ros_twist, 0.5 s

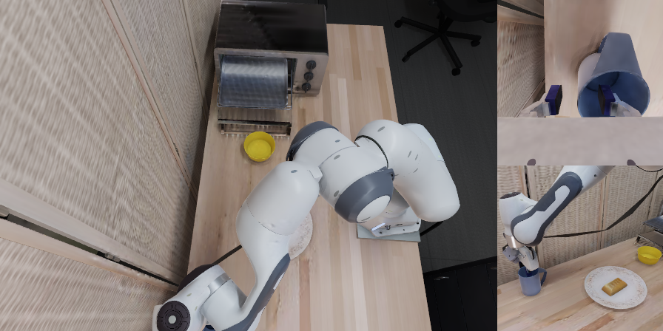R 554 368 85, -1 -1 -100, -99 -11 1, 46. Camera 408 351 1084, 3 -42 -91, -100 -6 0

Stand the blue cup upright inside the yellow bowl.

twist: {linear: {x: 0.000, y: 0.000, z: -0.001}, angular: {x: 0.00, y: 0.00, z: 0.00}}
gripper: {position: 0.046}
